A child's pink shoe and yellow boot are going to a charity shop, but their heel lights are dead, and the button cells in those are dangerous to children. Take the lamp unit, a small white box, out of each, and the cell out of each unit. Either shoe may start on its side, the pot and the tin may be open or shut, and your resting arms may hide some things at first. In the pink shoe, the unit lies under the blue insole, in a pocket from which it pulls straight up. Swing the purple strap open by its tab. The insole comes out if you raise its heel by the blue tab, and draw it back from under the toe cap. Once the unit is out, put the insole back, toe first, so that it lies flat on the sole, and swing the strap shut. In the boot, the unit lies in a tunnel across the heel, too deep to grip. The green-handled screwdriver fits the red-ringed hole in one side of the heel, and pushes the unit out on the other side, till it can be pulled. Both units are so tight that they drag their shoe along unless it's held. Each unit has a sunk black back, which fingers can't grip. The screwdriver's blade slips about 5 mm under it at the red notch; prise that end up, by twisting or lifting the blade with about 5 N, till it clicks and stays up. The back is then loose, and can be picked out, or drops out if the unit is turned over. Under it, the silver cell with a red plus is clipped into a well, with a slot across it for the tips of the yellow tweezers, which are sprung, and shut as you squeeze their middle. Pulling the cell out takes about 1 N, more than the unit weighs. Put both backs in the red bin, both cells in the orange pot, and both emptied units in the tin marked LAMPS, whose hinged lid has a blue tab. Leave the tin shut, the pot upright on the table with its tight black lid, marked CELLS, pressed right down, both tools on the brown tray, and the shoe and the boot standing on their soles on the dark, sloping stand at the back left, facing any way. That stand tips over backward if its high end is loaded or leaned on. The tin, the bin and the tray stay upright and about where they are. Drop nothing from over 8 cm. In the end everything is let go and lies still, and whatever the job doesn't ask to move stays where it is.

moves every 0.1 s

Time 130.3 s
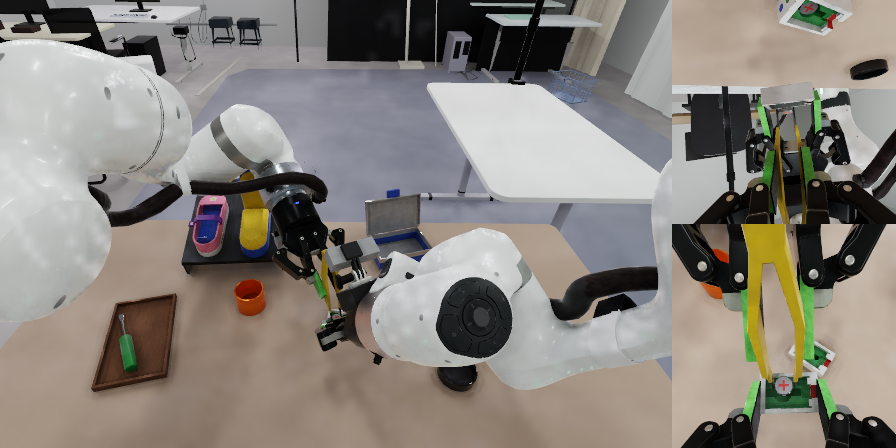C538 R503635348468577556587500549053e596517268 L500618352544549424587499549025e433541302

L496491504
L498497500
L500502498
hold
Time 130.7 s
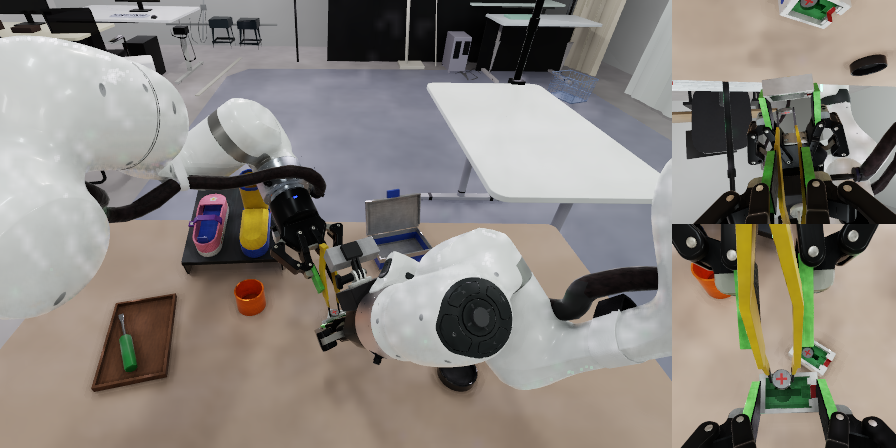C538 R503635348468577556587500549053e596517268 L499616352543548424587500549025e432541303

hold
hold
L496501502501498502500
L493502504502496504500
R503500507 L484502507504490508500
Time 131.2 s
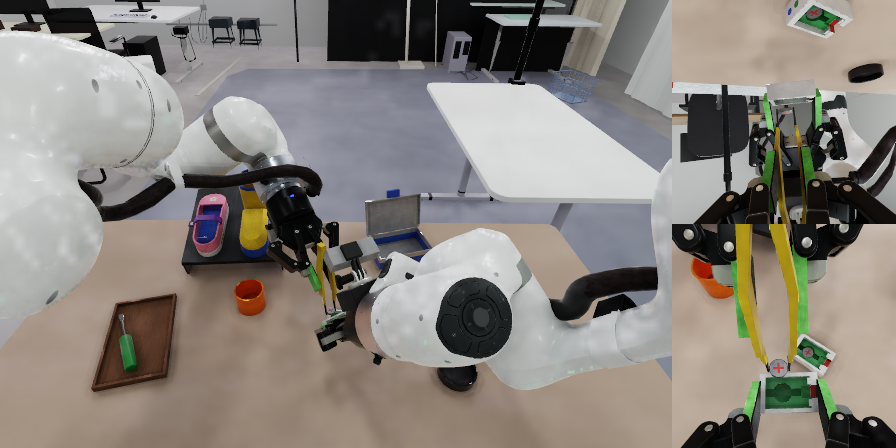C538 R503635349468577556587500549053e596517268 L497617355545552427584503554025e431539301

R507499515499501500490 L478504509506486512500
R517498534497503499490 L472504510508483512500
R524498547495504499490 L472505511508481512500
R528499555495504498490 L472507511507479511500
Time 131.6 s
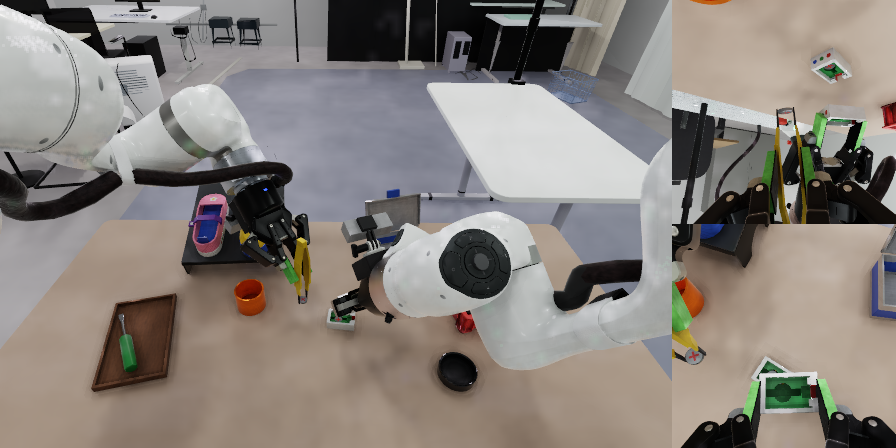C538 R512634364472580554590501544053e595518271 L486619361551568447566510575025e423529290

R526500552495504498490 L472506511507479509500
R515500531497502499490 L485504505504489505500
R514499529497502499490 L484504505504488504500
R513500523498502499490 L492504506502491503500
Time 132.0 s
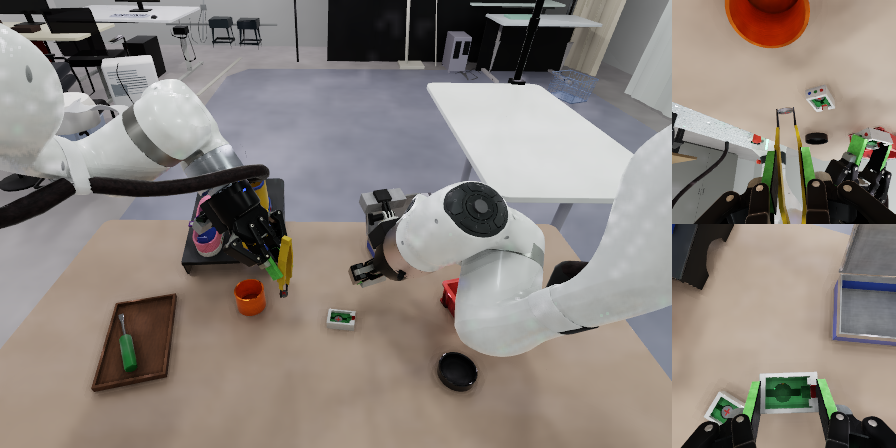C538 R520634379476583551592501540053e593520275 L478621365554575463547509588025e416524282

R520500538497503498490 L481503506504486503500
R510501523497502499490 L488501503502491503500
R518501537497503498490 L483504507504487502500
R523502546496505498490 L479505511504480503500
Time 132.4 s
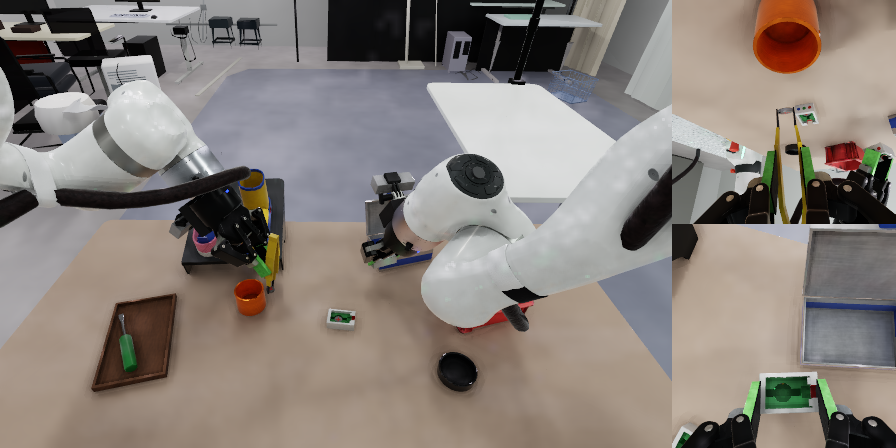C538 R527634393481585549594501535053e590522280 L471622369557579478528506596025e410521276

R531505560495506498490 L471509513506477501500
R526508556495505498490 L473510507505479500500
R515515539497503498490 L483520507503485500500
R510519530498502499490 L493526504502492499500
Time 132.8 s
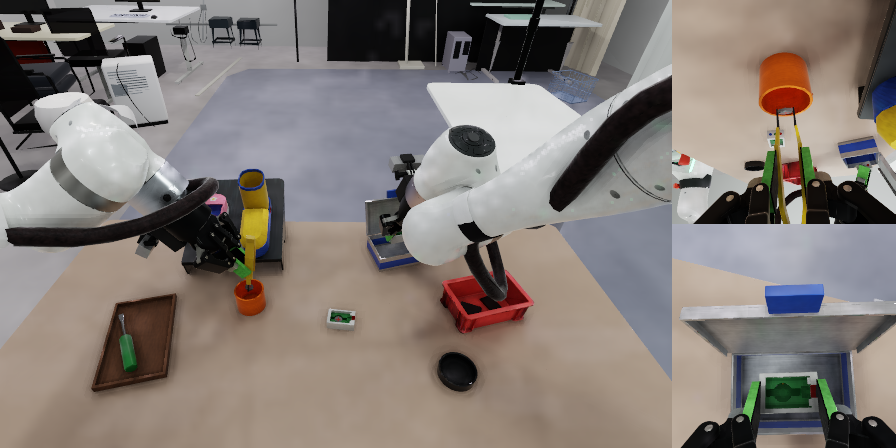C538 R538639414487588545596500528053e586528292 L461628373560580499502500600025e403518270

R502524515 L500525502
R499523510 L500521502
R498517503 L501513501
R498511502 L501510501
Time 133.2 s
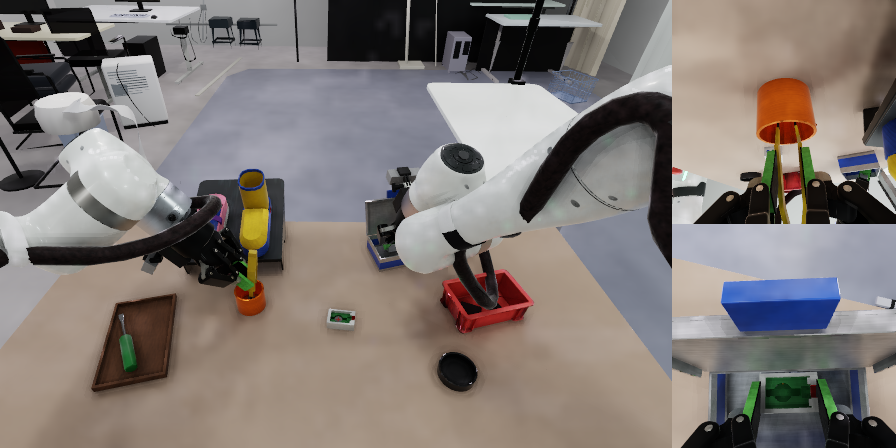C538 R538648417486589544596501528053e583533299 L461636373560580500500500600025e406519274

R500503501500500500514 L500506500
R500500501500500500509 L500502500
R500500500500500500509 L500500500500500500504
hold
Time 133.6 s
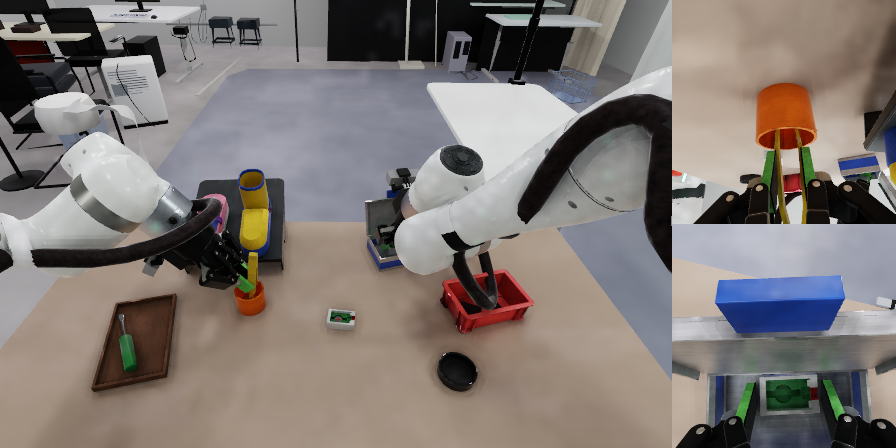C538 R538649417486589544596501528062e583533299 L461637373560580500500500600027e407520274

hold
hold
hold
hold
R501491499 L500491500
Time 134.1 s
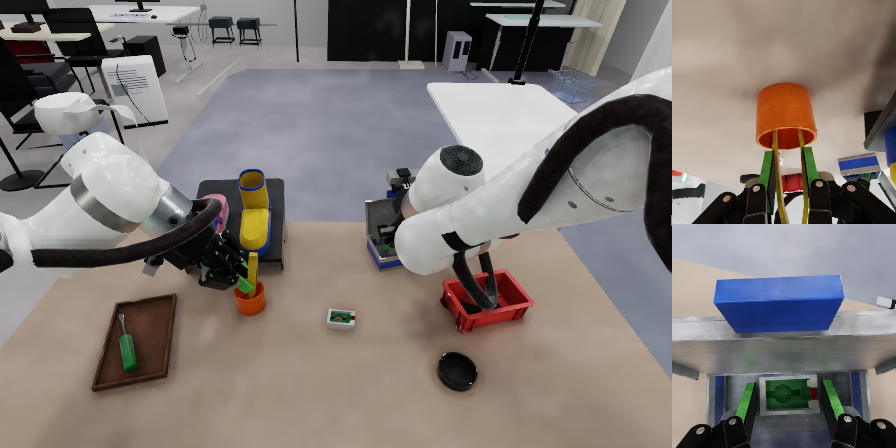C538 R538648418486589544596501528062e584533299 L461636373560580500500500600029e406519274

R502483497 L500482500
R501472491 L501470499
R500469487 L501467497499501500500
R491482476502504499506 L507475494497508498500
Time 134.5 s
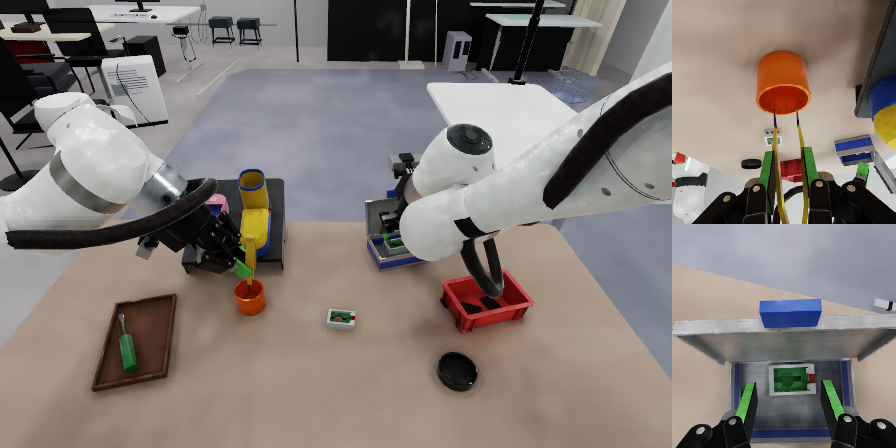C538 R537639415486588545596501528062e586529294 L461626373561580500501499600029e402518269

R483498467503507499506 L514484490496514496500
R474509456504509499500 L521489489494519493500
R485503472503506500500 L514492494497512494500
R487500473504506499500 L515490494496513493500
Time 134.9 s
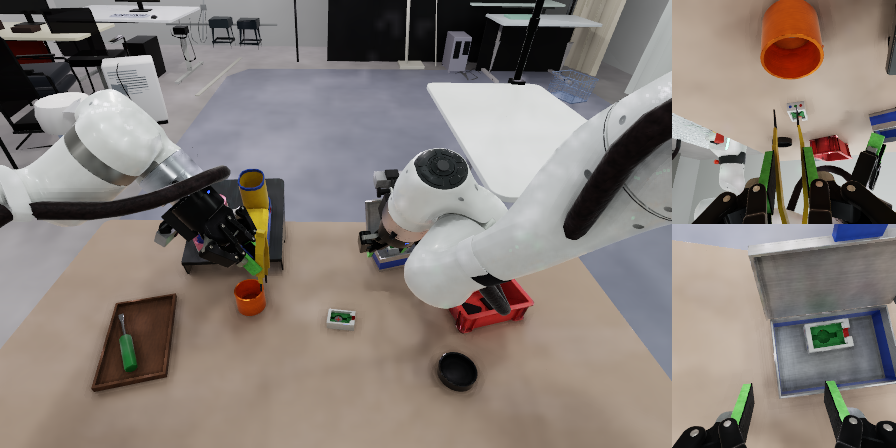C538 R528639400492586550598499517068e582525284 L469620368565573480525505597029e407520275

R492501482503505500500 L509494493498509495500
R481505466504507500500 L516490492495513492500
R489501479503505500500 L510494496498509494500
R482502466504507499500 L515490492496513490500
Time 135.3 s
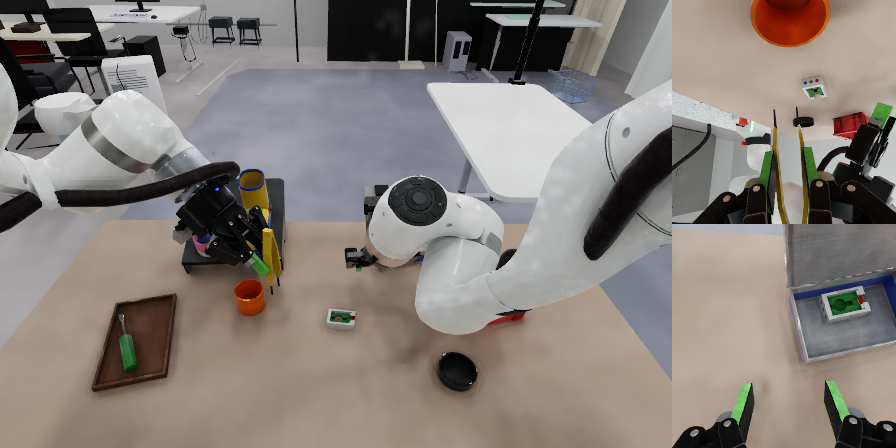C538 R521641389496584554600499509068e580524278 L474617364567566465542506591029e413523281

R475504456505510500500 L520487489497516486500
R468506445507511500500 L525485486494519484500
R472505451507510501500 L517492495497512489500
R476504458506509501500 L511492496498507492500
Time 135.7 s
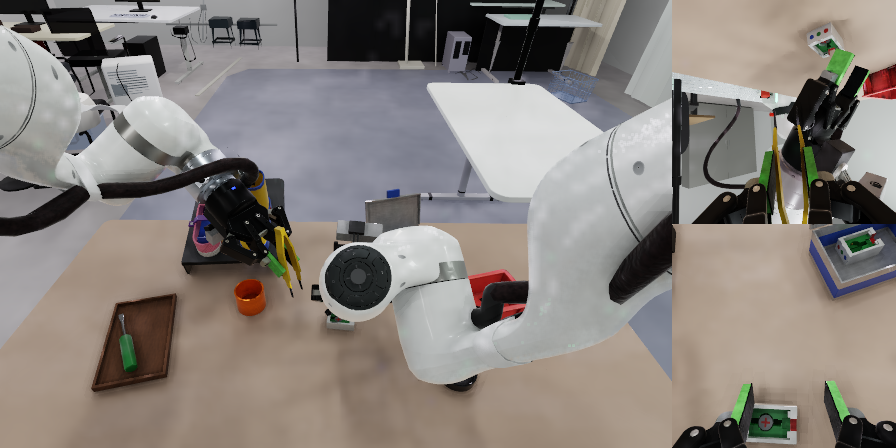C538 R508643368504579561600500494068e578523271 L483612360568551447561501580029e419527289

R484503470504506500500 L503494498499502496500
R489501480503504500500 L500497499
R497499496
R500500500
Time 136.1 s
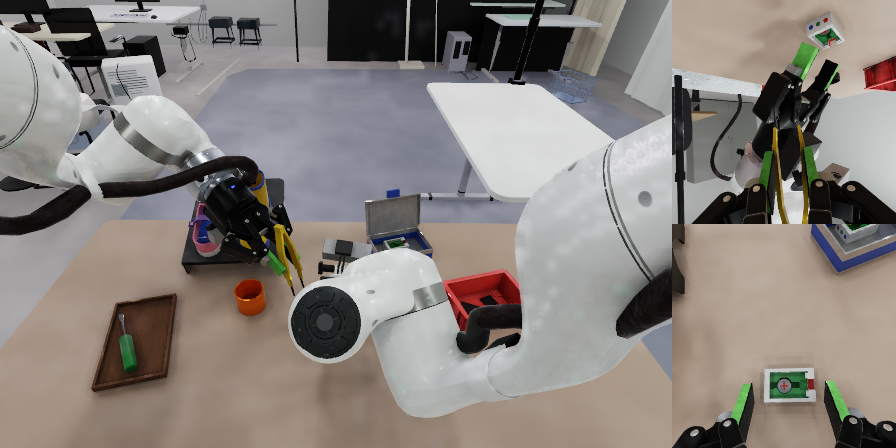C538 R504644361506577564599500489068e576523268 L483611359569549446561500579029e419528290

hold
hold
R502508502
R502516505
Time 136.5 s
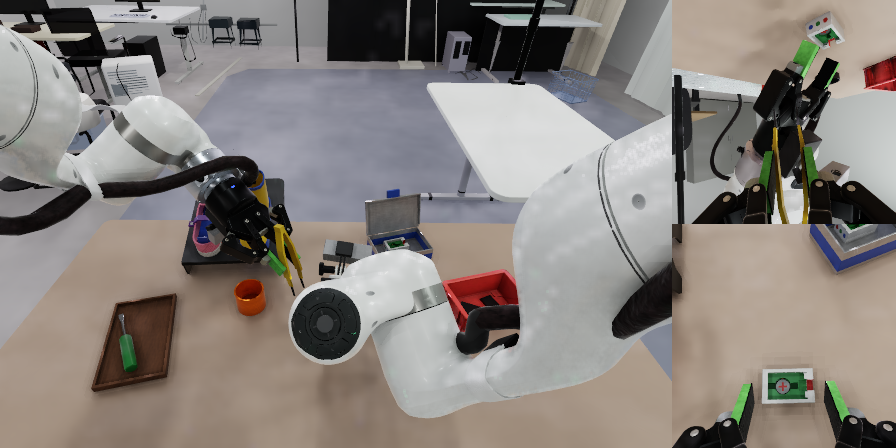C538 R505646362507577564599500489068e575523268 L483611359569549446561500579029e419528290

R501518506
R499513506
R499504503500500500460
R500501501500500500460
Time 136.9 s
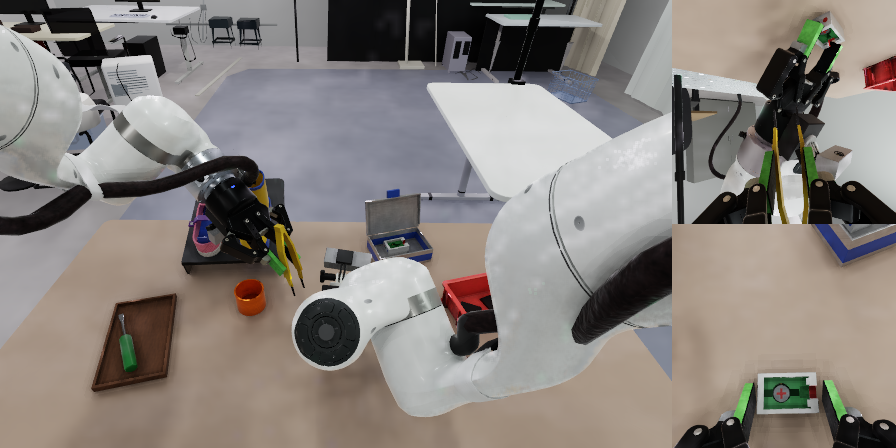C538 R505650363507577564599500489065e570526269 L483611359569549446561500579029e419528290

R500500500500500500460
R500500500500500500460
R500494500500500500460
R500488500500500500460
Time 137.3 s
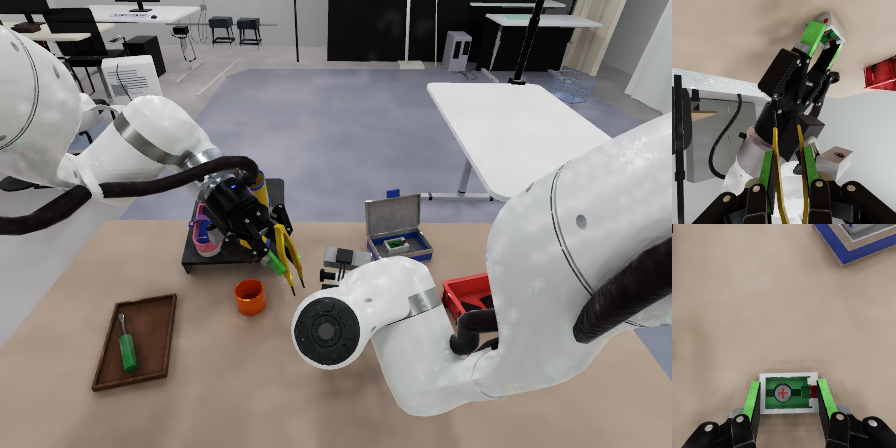C538 R504649363507577564599500489053e572525269 L483611359569549446561500579029e419528290

R500482494499494499460
R501482487498488499490
R502481481498482501490 L503502499501503500500
R503479480499477501490 L507503498501506500500
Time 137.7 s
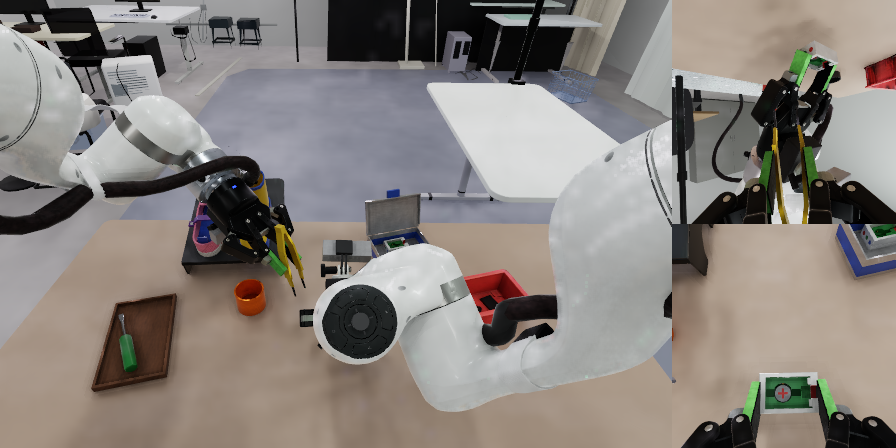C538 R504641358494578563599499511053e583521269 L484611359568549445563500577029e421529291

R503480480500477501490 L515506497502512502500
R503482481501480501490 L520507496502517503500
R501488487501487500490 L525508495501520502500
R501492493501492500490 L525509495500521501500
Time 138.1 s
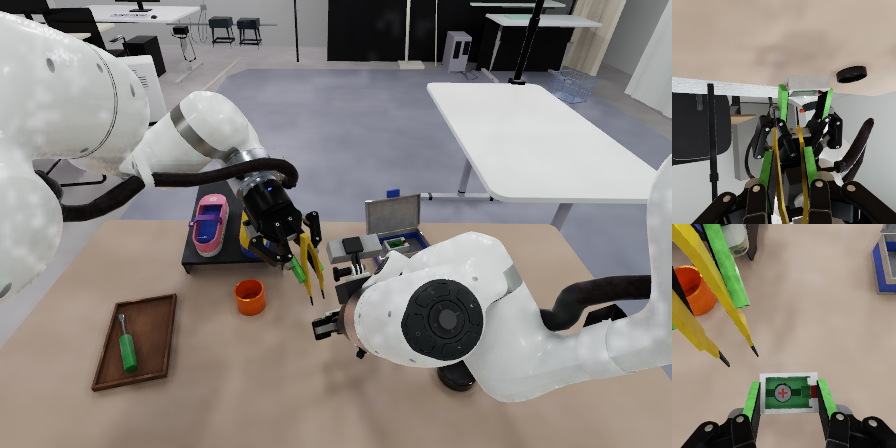C538 R504634351478577560594500535053e597517269 L493615356551551430581500559029e429537298

R500497498501496500490 L522508496499520500500
L521506498498519499500
L514503499498513499500
L508503501499508500500
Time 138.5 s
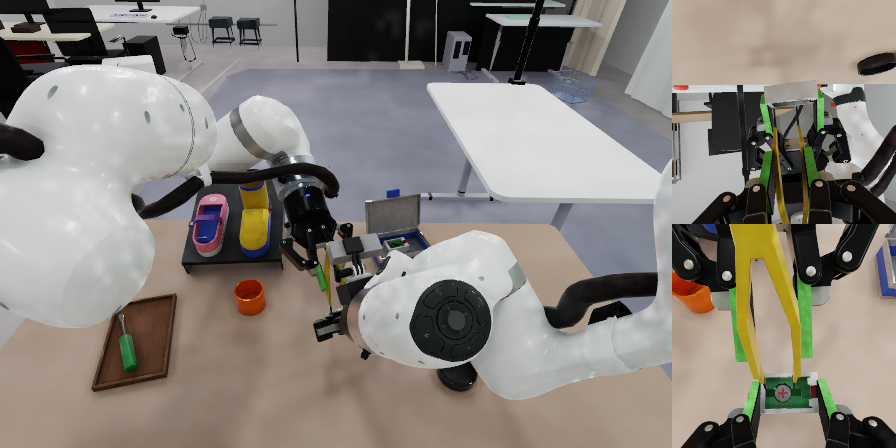C538 R504634351476577560593500538053e598517269 L502618354534548419592500539029e437549308

L502499501
hold
hold
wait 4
L501503499
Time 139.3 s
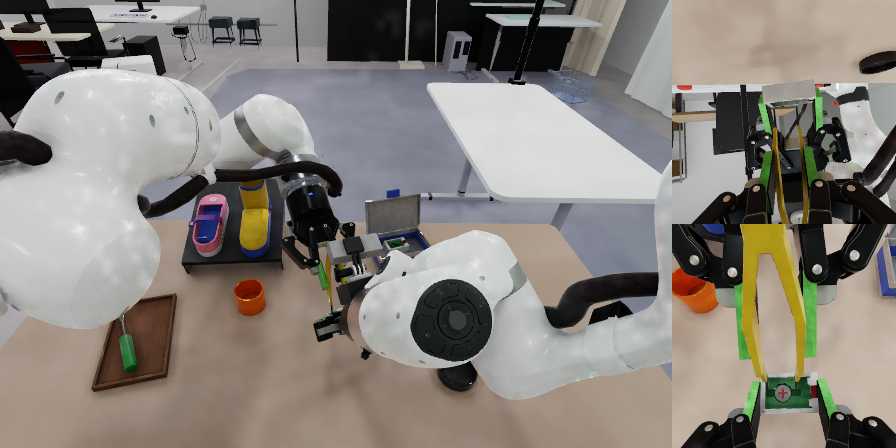C538 R504634351476577560593500538053e598517269 L502618354532548419593500537029e437551309

L501507497502500500500
L501510497
L501508497
L500506498
